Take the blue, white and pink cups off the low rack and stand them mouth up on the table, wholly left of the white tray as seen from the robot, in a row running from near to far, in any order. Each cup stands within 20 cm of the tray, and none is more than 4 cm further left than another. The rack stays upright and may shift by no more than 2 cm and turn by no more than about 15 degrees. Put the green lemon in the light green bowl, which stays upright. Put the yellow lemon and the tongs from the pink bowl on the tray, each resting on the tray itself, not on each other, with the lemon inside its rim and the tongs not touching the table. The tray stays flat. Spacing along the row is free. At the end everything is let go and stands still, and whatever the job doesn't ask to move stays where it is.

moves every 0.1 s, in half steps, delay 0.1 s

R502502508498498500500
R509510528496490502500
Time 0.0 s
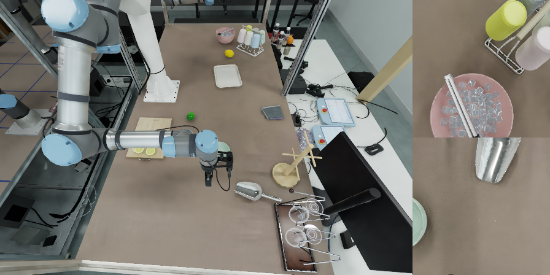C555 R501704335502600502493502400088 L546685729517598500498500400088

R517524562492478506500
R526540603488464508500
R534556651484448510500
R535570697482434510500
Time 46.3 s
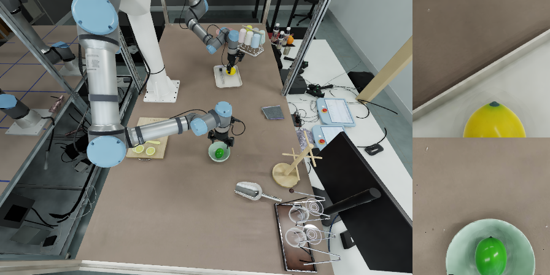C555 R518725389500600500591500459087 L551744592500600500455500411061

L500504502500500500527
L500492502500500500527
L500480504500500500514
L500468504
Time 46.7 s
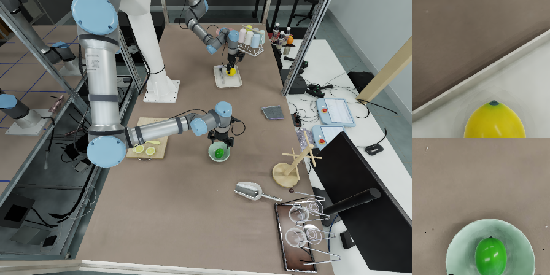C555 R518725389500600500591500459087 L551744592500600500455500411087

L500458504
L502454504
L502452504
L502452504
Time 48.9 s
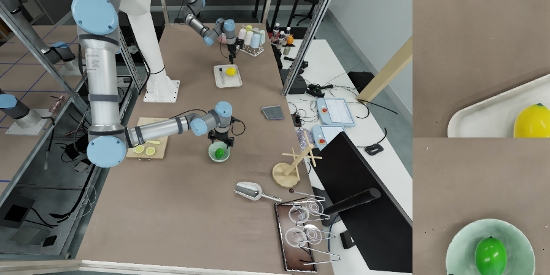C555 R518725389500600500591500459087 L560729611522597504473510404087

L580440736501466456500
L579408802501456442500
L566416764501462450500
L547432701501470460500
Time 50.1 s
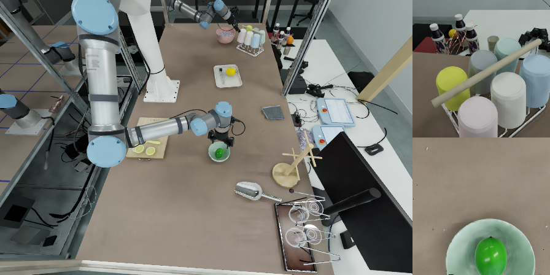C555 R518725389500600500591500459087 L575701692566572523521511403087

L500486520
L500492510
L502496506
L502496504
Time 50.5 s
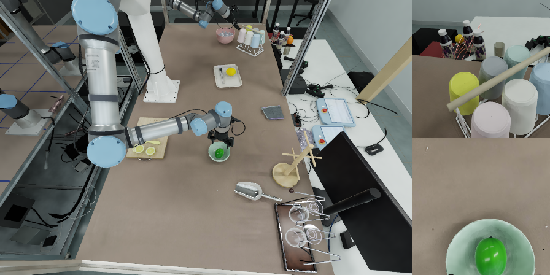C555 R518725389500600500591500459087 L575699694567570524522511403087

L502498502
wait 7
L508506504500500500491
L514516506500498500491
L520524506500498500491
L524528505
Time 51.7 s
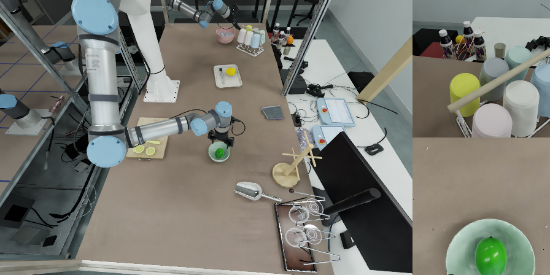C555 R518725389500600500591500459087 L576700695567570524523511403086

L528532503500498500495
L528532503
L528534503
L528534503
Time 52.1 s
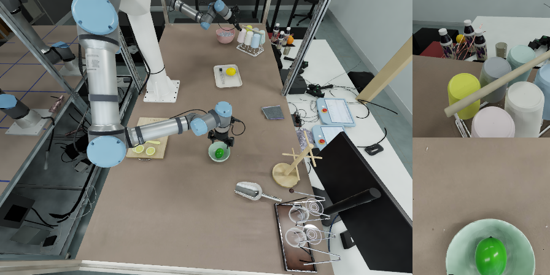C555 R518725389500600500591500459087 L580703696567570524524511403079

L528536503
L528536505
L528536505
L528536507
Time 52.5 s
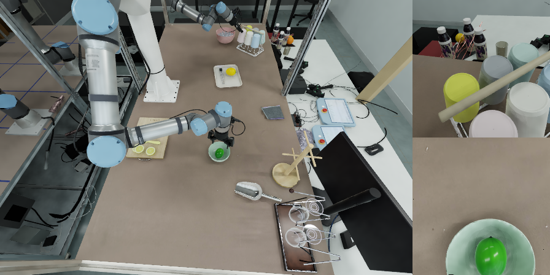C555 R518725389500600500591500459087 L583707697567570525524511404079

L528534507
L526534509
L524530507
L520526506
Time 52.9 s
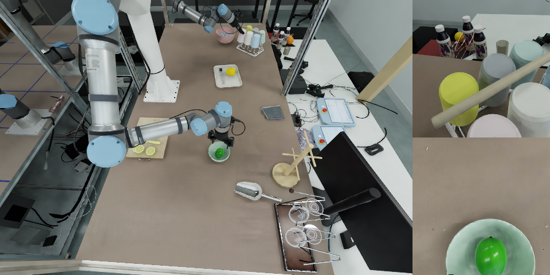C555 R518725389500600500591500459087 L586711698567570525524511404079

L514518504
L510514504
L506508502
L504506502
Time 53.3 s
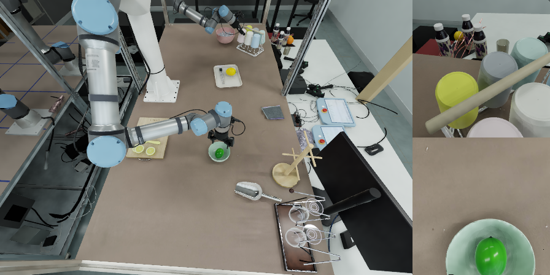C555 R518725389500600500591500459087 L588713698567570524524511404079

L502504500
hold
L500502500498500502460
L500502500498500502460
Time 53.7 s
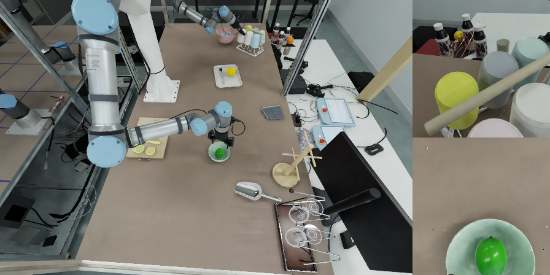C555 R518725389500600500591500459087 L589714698567570524524511404079

L500502500498500500460
hold
L498490498500500500460
L496478496500500500460
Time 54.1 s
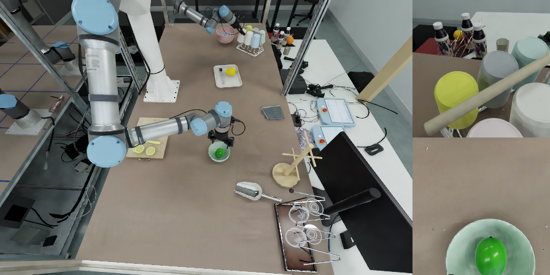C555 R518725389500600500591500459087 L589714698567570524524510403064

L494466494500500500460
L494458494500500500460
L494454494
L494452494
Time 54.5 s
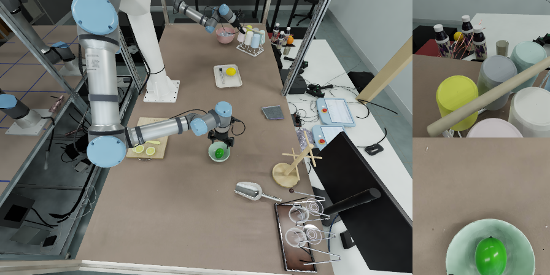C555 R518725389500600500591500459087 L588711698567570524524510403064

L494452494
L494450494
L494450496
L494450496
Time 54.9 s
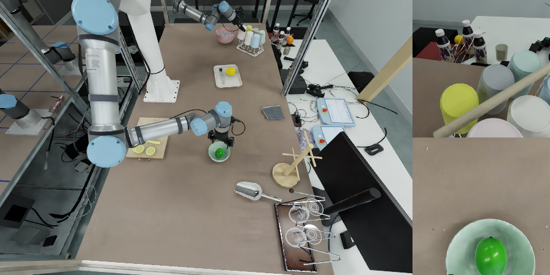C555 R518725389500600500591500459087 L588704697567570524524510403064

L494450496
L494450496
L496450496
L496450496
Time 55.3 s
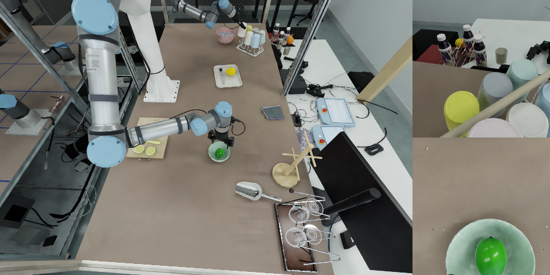C555 R518725389500600500591500459087 L587698697567570524524510403064

L496450496
L496450498
L496450498
L496452498
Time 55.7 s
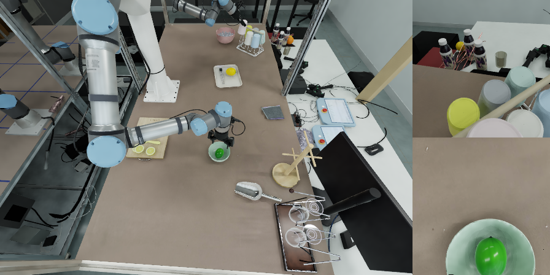C555 R518725389500600500591500459087 L587693696567570524524510403064

L492454496498502518490
L488454494495504534490
L484454490493506548490
L482454488491506558490
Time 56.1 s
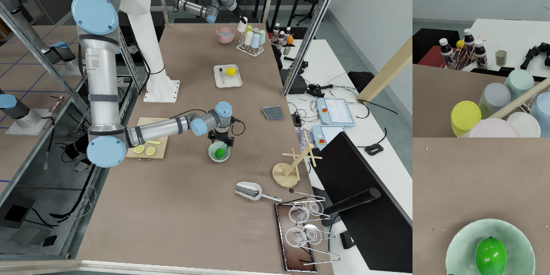C555 R518725389500600500591500459087 L586687696561576523522511403064

L484464490493506546490
L488474490495504534490
L492484494496502520490
L496492498498500510490
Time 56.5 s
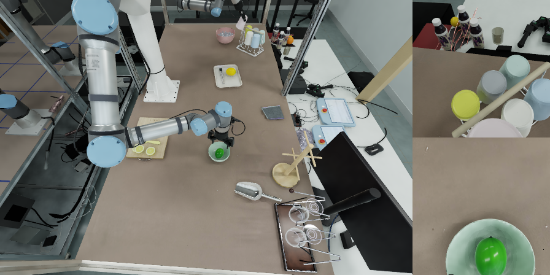C555 R518725389500600500591500459087 L585683695547586520518513402064

L498496498
hold
hold
hold
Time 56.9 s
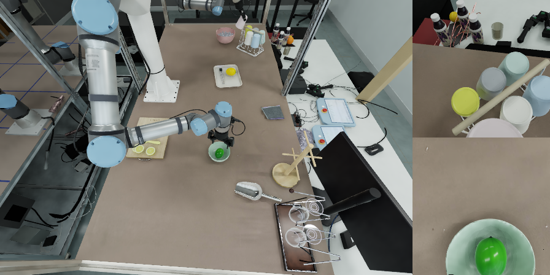C555 R518725389500600500591500459087 L584682695544587519518513402064

hold
L494510496500502504490
L476542485500504516490
L447586469501508534490
L411636448501512556490
L368678427502516578490
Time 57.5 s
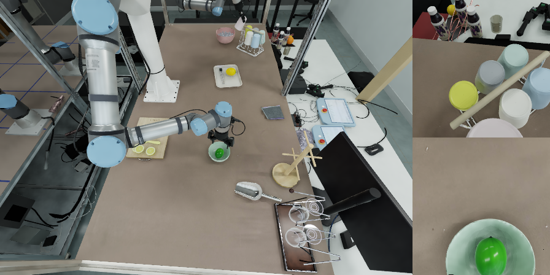C555 R518725389500600500591500459087 L581688693537591519515514402064

L326704408498518594490
L354662423498516578490
L326664412496514586490
L300658401492514592490
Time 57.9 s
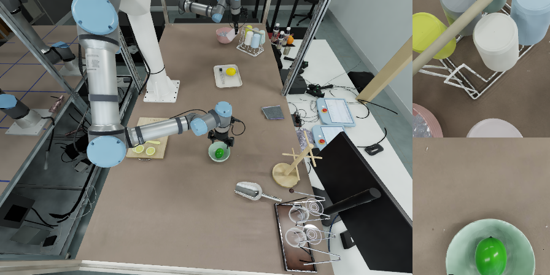C555 R518725389500600500591500459087 L563710683504598517502517402064

L336622418494510574490
L312620405490508580490
L297608395488504584490
L281602383484500588490
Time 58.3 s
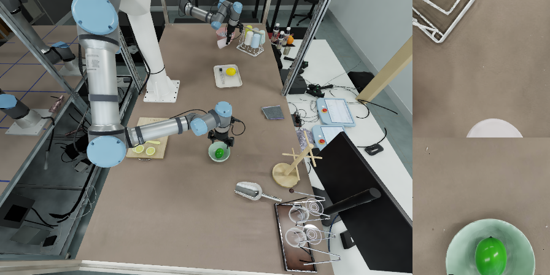C555 R518725389500600500591500459087 L540726672471595515493513401064

L326576406488498568490
L332562406488496564490
L348550412489494556490
L364540419489494550490
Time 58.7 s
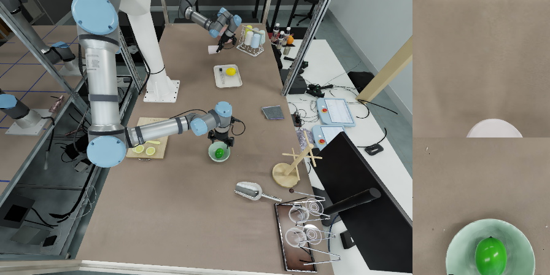C555 R518725389500600500591500459087 L518735660444582509491505401064

L390530435491494540490
L427520456495496526490
L455512473496498516490
L476508487498498508490
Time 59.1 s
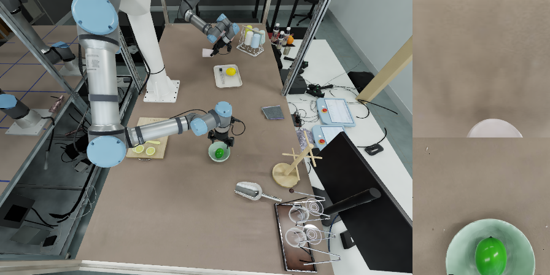C555 R518725389500600500591500459087 L506739653432573505493500400064

L488506492
L494504496
L496504498
L496502500
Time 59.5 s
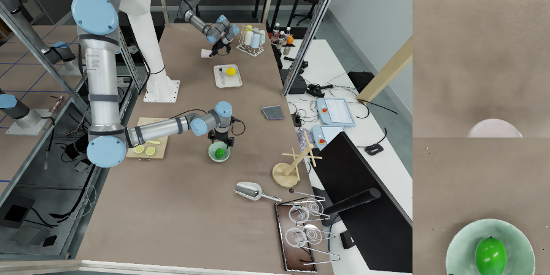C555 R518725389500600500591500459087 L505739652430572504493500400064

hold
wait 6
L500510498
L502520498
L502528498
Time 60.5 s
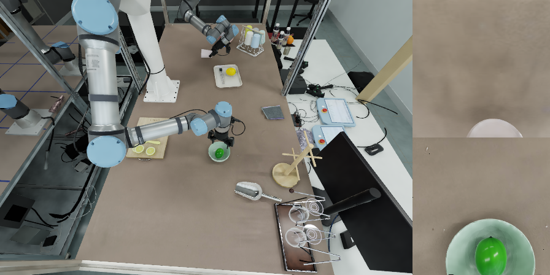C555 R518725389500600500591500459087 L504740652430572504493500400064

L502534500
L502532500
L502530500
L502522500
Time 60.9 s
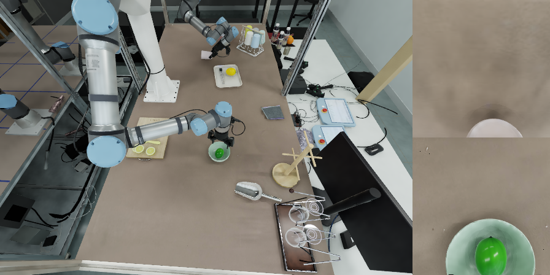C555 R518725389500600500591500459087 L504744652430571504493500400064

L502516500
L502510500
L502506500
L502504500500500500522
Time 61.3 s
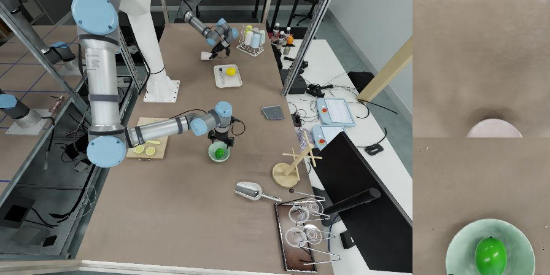C555 R518725389500600500591500459087 L504745652430571504493500400064

L502504498500500500522
L502502498500500500522
L502502498500500500522
L500502500500500484522
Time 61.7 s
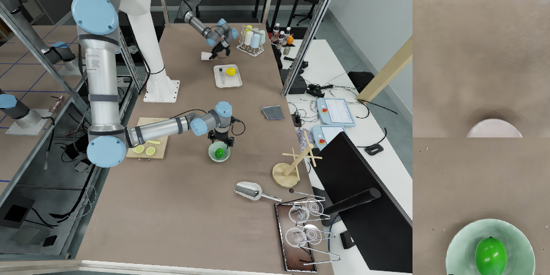C555 R518725389500600500591500459087 L504746652430571504493500400078

L498504500499500468508
L494504500497500452500
L492502500497500442500
L492500498494500436500
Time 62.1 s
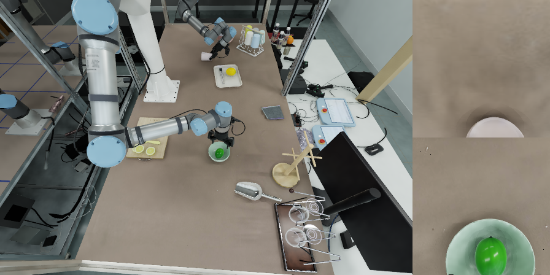C555 R518725389500600500591500459087 L504747652441580505493500400086

L492498498494500434500
L492498496494498432500
L492498496494498432500
L494496496492498432500
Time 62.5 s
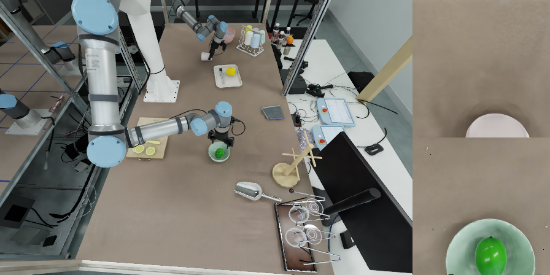C555 R518725389500600500591500459087 L503747653465594504492501400086

L494496496492498432500
L494494496492498432500
L494494496492500432500
L494494496494500432500
